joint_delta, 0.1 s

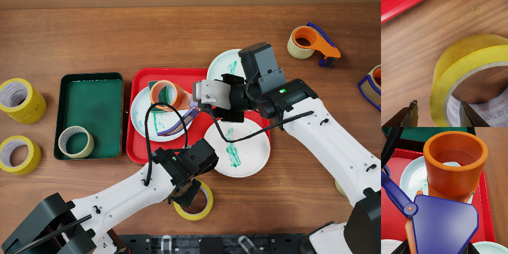R joints 26 93 70 -32 -32 -59, 330 10 194, 21 69 -69, 96 -2 28, 37. L joints -51 85 44 -50 0 -21, 144 81 57, 0 0 -100, -48 -88 0, 35. Camera 27 36 890, 33 1 -94, 0 -100 -2

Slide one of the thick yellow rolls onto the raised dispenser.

R500500500500500500463 L500511487521500500501
